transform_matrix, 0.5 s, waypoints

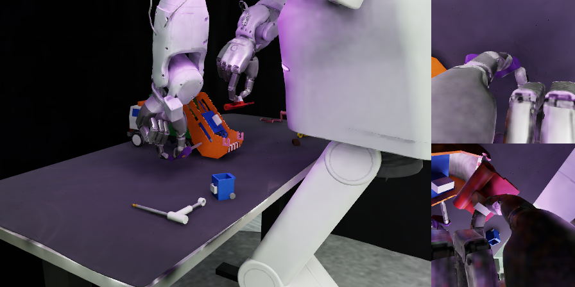R 330 -22 171, -2 -2 -100, -38 -92 3, 7, tips -35 -87 194, -32 -100 192, -18 -75 99, 1 -78 91, 19 -87 80. L 402 188 45, -26 -4 -96, 94 22 -26, 12, tips -39 85 193, -39 105 193, -17 75 101, 3 76 93, 21 82 84. Camera -227 922 338, 54 -80 -26, -83 -56 0
right matrix: 0.924 -0.382 -0.024 0.330 -0.383 -0.924 -0.017 -0.022 -0.016 0.025 -1.000 0.171; gripper: 0.007; thumb: -0.035 -0.087 0.194; index: -0.032 -0.100 0.192; middle: -0.018 -0.075 0.099; ring: 0.001 -0.078 0.091; little: 0.019 -0.087 0.080
left matrix: -0.224 0.939 -0.260 0.402 0.974 0.223 -0.036 0.188 0.024 -0.262 -0.965 0.045; gripper: 0.012; thumb: -0.039 0.085 0.193; index: -0.039 0.105 0.193; middle: -0.017 0.075 0.101; ring: 0.003 0.076 0.093; little: 0.021 0.082 0.084

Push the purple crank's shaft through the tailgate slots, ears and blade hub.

right matrix: 0.960 -0.263 0.093 0.310 -0.260 -0.965 -0.045 -0.007 0.101 0.019 -0.995 0.166; gripper: 0.000
left matrix: -0.059 0.959 -0.278 0.407 0.998 0.061 -0.001 0.178 0.016 -0.277 -0.961 0.045; gripper: 0.000
